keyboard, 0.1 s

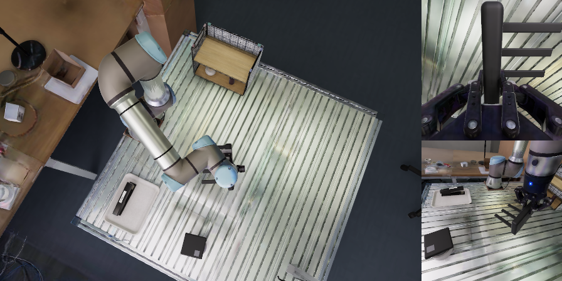R 87 1235 196, 12 96 25, -99 13 -4, 27. Camera 1419, 0 97 25, 100 0 0

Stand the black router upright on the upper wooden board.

> a7 r4 w22 i4 e7 j1 x27
